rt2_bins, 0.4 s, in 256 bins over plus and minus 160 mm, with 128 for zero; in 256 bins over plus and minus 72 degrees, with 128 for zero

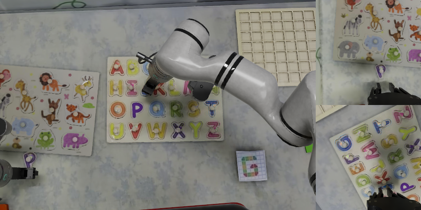R 391 11 43, 11 19 -98, -87 49 0, 19. L 188 327 44, 0 1 -100, -6 -100 -1, 28. Camera 158 11 867, 20 -2 -98, -8 -100 0

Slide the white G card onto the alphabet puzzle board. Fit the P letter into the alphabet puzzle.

0 132 135 132 128 128 128 181 128 128 128 128 128 128 138
